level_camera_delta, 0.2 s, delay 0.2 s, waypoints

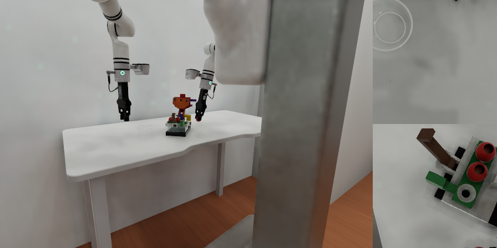R 60 193 922, -19 98 -7, -30 1 96, 25. L -244 158 746, -1 100 -2, 63 -1 -77, 30. Camera 273, 0 24 97, 100 0 0

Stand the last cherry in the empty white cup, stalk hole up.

R461478462500499501498 L500500500500501500501
